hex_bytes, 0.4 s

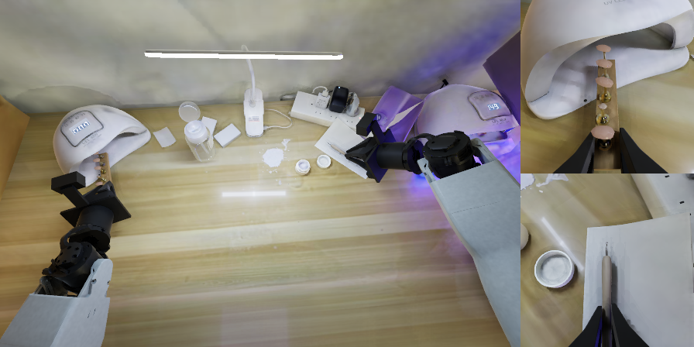R 227 534 272, -50 76 41, 62 -1 78, 8. L -353 526 181, -30 48 83, 94 0 34, 19. Camera 559, 0 92 38, 100 -1 0

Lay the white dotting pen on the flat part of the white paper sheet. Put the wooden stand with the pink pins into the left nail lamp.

80880880C7FB810801C749257FCA5482C824808D97
